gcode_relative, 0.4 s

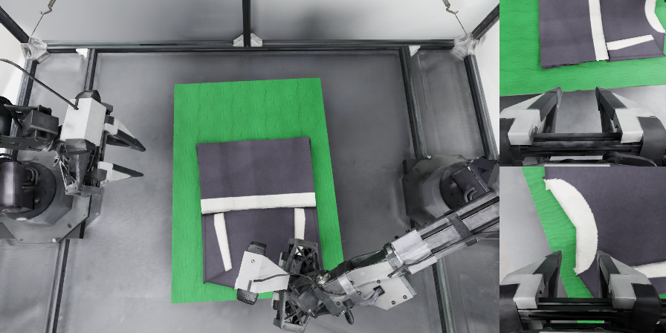R -177 -66 96, 6 25 -97, 97 -22 0, 42. L 26 192 235, 0 -64 -77, -100 1 0, 41. Camera -156 -7 799, 29 0 -96, 0 -100 0

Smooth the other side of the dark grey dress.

T1 G91 G1 X-0.7 Y-0.5 Z-0.5 A0.0 B-0.2 C0.1 S0.0
T2 G91 G1 X0.0 Y0.0 Z0.0 A0.0 B0.0 C0.0 S41.7
